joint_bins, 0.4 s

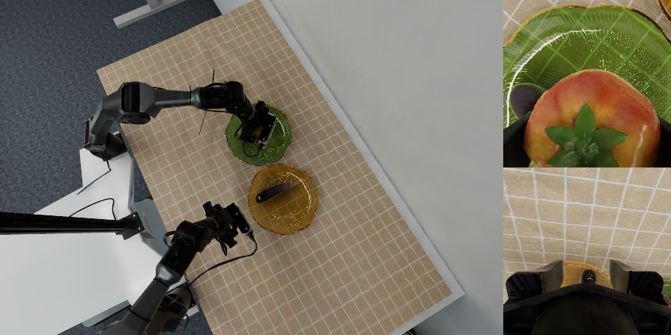R joints 36 81 -49 -14 45 38, 264 -153 123, 35 5 -94, -12 99 1, 55. L joints -21 131 -119 -8 62 35, 492 67 103, 26 -20 -94, -80 -60 -9, 76. Camera 312 -214 942, 11 21 -97, 88 -47 0

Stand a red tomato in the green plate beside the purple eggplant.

128 128 128 128 128 128 141 122 140 129 125 116 133 173
